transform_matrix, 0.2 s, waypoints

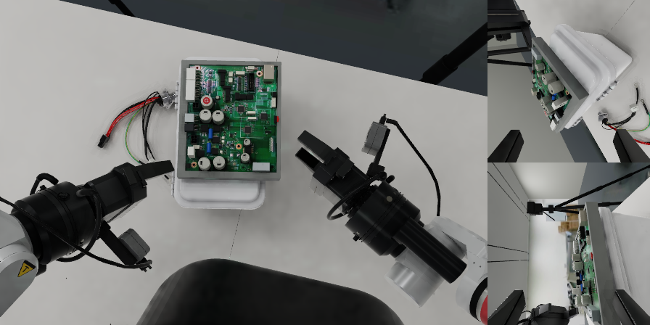R 373 -37 201, 46 89 -7, -4 -6 -100, 86. L 274 175 210, 49 -61 -61, -38 48 -79, 86. Camera 178 9 1075, 17 4 -98, 24 -97 0
right matrix: 0.888 -0.036 0.459 0.373 -0.460 -0.059 0.886 -0.037 -0.004 -0.998 -0.069 0.201; gripper: 0.086
left matrix: -0.782 -0.378 0.495 0.274 -0.623 0.485 -0.614 0.175 -0.008 -0.789 -0.615 0.210; gripper: 0.086

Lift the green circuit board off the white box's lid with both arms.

right matrix: 0.888 -0.036 0.459 0.374 -0.461 -0.066 0.885 -0.036 -0.001 -0.997 -0.076 0.197; gripper: 0.079
left matrix: -0.781 -0.385 0.491 0.275 -0.624 0.483 -0.614 0.175 -0.001 -0.786 -0.618 0.206; gripper: 0.076
